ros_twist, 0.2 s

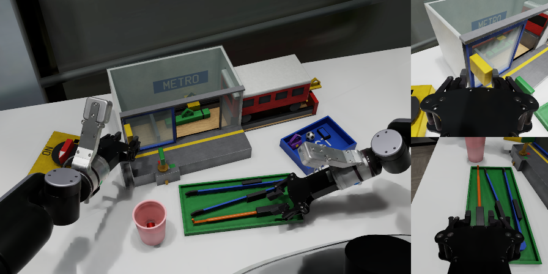R 399 -111 43, 10 85 -51, 99 -11 1, 29. L 583 166 121, 76 -49 -42, -54 -84 0, 32. Camera -133 180 951, 63 -16 -76, -25 -97 0

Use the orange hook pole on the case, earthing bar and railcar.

right_twist: {linear: {x: 0.006, y: 0.014, z: -0.032}, angular: {x: 0.01, y: 0.03, z: 0.04}}
right_gripper: {position: 0.026}
left_twist: {linear: {x: 0.000, y: 0.000, z: 0.000}, angular: {x: 0.00, y: 0.00, z: 0.00}}
left_gripper: {position: 0.031}
